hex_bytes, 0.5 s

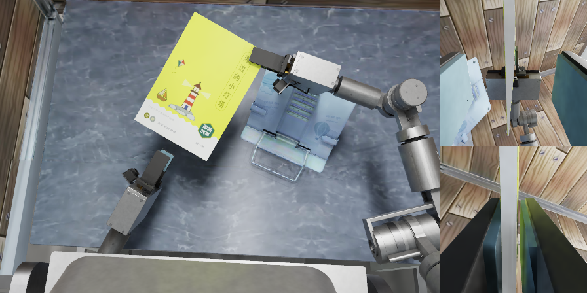R 73 707 434, -94 -9 33, -4 -93 -37, 7. L -115 788 248, 50 -33 80, -4 -93 -36, 46. Camera 957, 0 94 33, 100 0 0

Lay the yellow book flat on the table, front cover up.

800800800800800800FFF8067F48CB800800800839
